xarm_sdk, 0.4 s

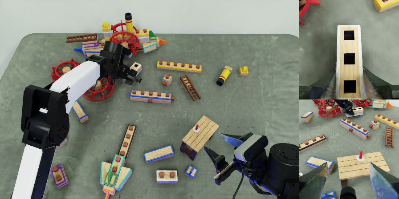R 231 -182 171, 71 54 -45, 61 -79 0, 57. L 590 77 27, 51 -32 -80, -53 -85 0, 31. Camera -7 -8 715, 57 0 -82, 1 -100 0
right.set_servo_cartesian([230.9, -181.9, 171.4, -179.8, -63.4, 37.3])
right.set_gripper_position(548)
left.set_servo_cartesian([590.0, 77.4, 26.9, 179.7, -36.6, -31.6])
left.set_gripper_position(303)

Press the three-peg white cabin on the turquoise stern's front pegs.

right.set_servo_cartesian([247.8, -149.1, 189.2, -191.6, -65.5, 62.0])
right.set_gripper_position(556)
left.set_servo_cartesian([572.7, 72.7, 69.5, 171.5, -37.8, -22.8])
left.set_gripper_position(0)
